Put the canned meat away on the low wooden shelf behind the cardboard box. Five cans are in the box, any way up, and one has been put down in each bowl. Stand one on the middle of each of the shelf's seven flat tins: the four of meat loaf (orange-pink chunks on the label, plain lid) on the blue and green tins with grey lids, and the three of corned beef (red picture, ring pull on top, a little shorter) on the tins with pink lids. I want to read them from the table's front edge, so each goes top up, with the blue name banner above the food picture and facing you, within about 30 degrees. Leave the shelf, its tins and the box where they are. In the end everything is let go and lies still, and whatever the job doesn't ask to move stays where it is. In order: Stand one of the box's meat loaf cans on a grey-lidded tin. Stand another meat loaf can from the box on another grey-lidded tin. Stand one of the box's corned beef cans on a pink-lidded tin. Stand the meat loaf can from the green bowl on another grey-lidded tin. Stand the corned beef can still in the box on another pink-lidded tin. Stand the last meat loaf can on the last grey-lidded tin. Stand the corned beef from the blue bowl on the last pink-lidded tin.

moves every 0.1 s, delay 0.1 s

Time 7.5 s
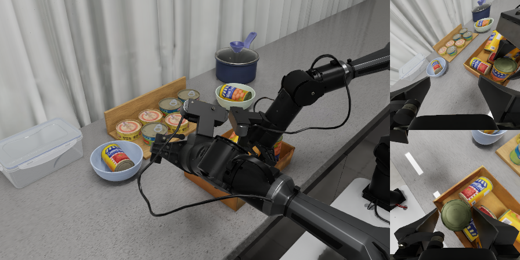C534 R527636410451587491482501598062 L495612394474553580593535506093

R500500500500500500460 L500500500500500500487
R500500500500500500460
R500500500500500500460
R500500500500500500460
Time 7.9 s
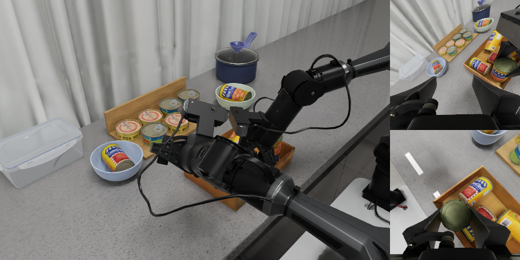C534 R527636410451587491482501598054 L495612394474553580593535506073

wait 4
R498494499500500501490
R496488499500500503490
R492479499499500504490
R488470499499500506490
R489461498499499506490
R492457498498498506490
R497454496498496506490
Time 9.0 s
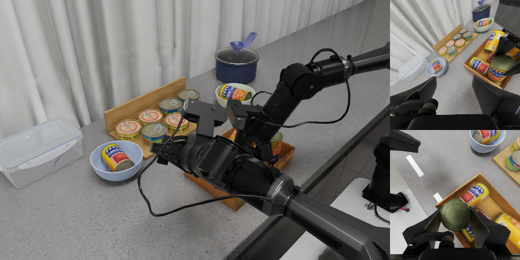C534 R524630410448585490482500598054 L495612394474553580593535506073

R500452494497494507490
R503447493497492509490 L501499505500502501500
R505442494496491511490 L502499509500505501500
R507437495496490512490 L503498513500506501500
